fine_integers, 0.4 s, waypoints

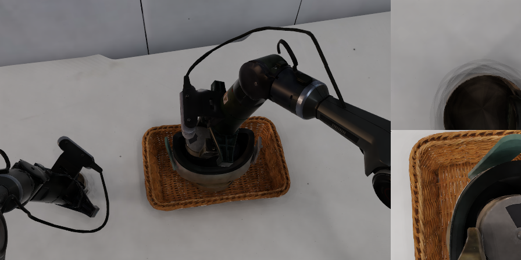R 377 -33 165, 6 39 -92, 99 -15 1, 56. L 380 237 21, 23 -25 -94, -74 -67 0, 4. Camera 8 62 926, 46 -10 -89, -21 -98 0
37743,-3291,16462,-21563,-18635,-4466,5595,37962,23677,2059,27145,-11999,4733,408

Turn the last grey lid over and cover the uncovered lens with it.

37787,-2930,13437,-21504,-18487,-4356,1571,37956,23666,2461,27145,-11994,4726,0
